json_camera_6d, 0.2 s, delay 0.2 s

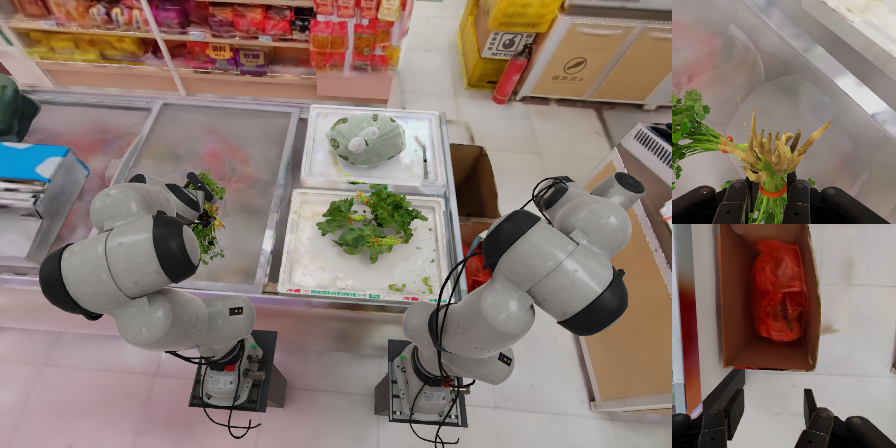R 667 83 1118, -2 51 86, 100 7 -2, 54. L -431 -25 1218, 19 19 96, 67 69 -27, 26. Camera 1226, 2 -50 -86
{"right": {"position": [0.667, 0.083, 1.118], "rotation": [0.069, -0.859, 0.508, 0.997, 0.069, -0.020], "gripper": 0.054}, "left": {"position": [-0.431, -0.025, 1.218], "rotation": [0.717, -0.697, -0.005, 0.670, 0.691, -0.272], "gripper": 0.026}}

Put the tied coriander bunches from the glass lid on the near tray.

{"right": {"position": [0.667, 0.083, 1.118], "rotation": [0.070, -0.858, 0.509, 0.997, 0.069, -0.020], "gripper": 0.054}, "left": {"position": [-0.425, -0.049, 1.167], "rotation": [0.675, -0.719, -0.166, 0.661, 0.689, -0.299], "gripper": 0.026}}
